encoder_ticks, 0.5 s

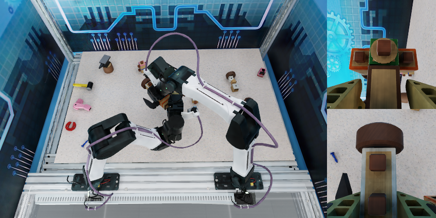R joints 46 109 103 -52 3 5, 337 41 199, 39 36 -85, 65 -76 -2, 32. L joints -66 114 53 59 -62 86, 325 -44 169, 100 -6 -2, -2 -4 -100, 49. Camera -165 -2 933, 49 1 -87, -1 -100 -2
2574,3291,3224,1454,2081,2104,32,1299,3347,2654,2716,1345,3030,49

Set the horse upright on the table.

2574,3291,3224,1454,2081,2104,18,1300,3341,2652,2713,1348,3030,50
